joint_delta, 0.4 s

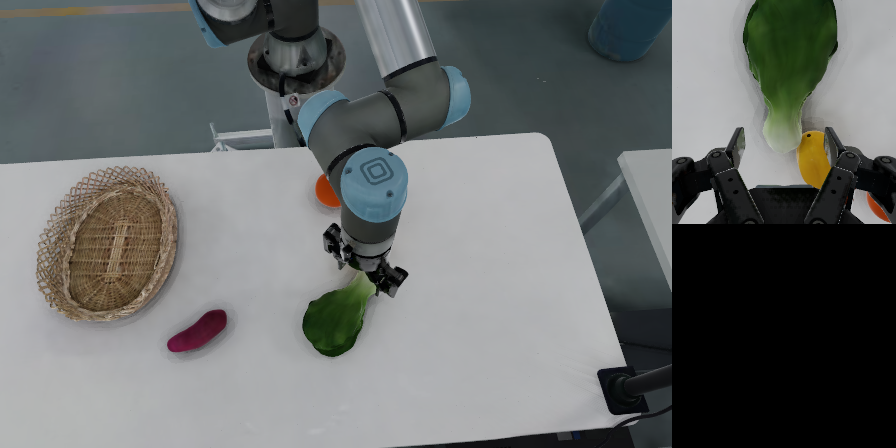R joints 138 -115 -98 -57 89 64, 506 363 90, 0 0 -100, -26 -97 0, 73. Camera 801 438 864, -43 -18 -89, -38 92 0

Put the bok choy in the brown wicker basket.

R501483488529500501501
